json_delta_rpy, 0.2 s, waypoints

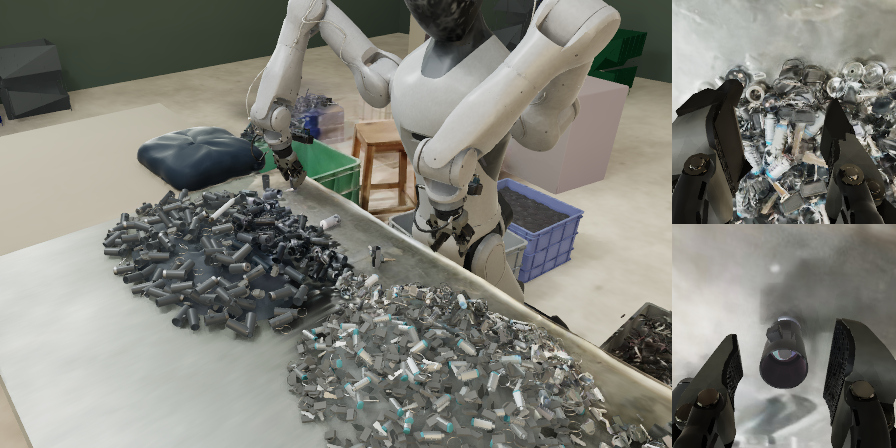R 164 -462 38, -34 -6 -94, -19 98 0, 50. L 241 217 136, -33 -7 -94, -20 98 0, 42. Camera 1087 793 761, -57 -65 -49, -75 66 0

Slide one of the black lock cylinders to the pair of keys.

{"right": {"position": {"x": -0.2, "y": 0.2, "z": -0.1}, "rotation": {"roll": -0.1, "pitch": 0.0, "yaw": 0.1}, "grip": 0.00}, "left": {"position": {"x": 0.3, "y": 0.3, "z": 1.0}, "grip": 0.34}}
